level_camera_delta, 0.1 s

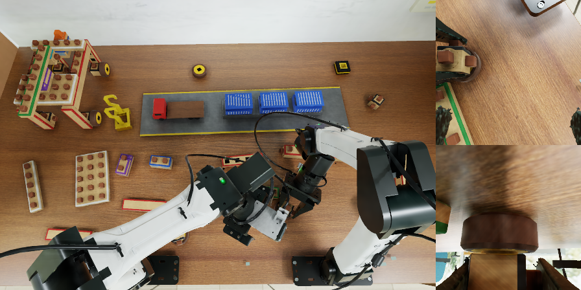R 184 747 94, -36 71 -61, 86 1 -50, 43. L 91 664 58, 47 85 -24, -50 4 -86, 88. Camera 785, -1 93 36, 100 1 0

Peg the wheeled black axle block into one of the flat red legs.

R501498501500500499457 L500500500500500500501
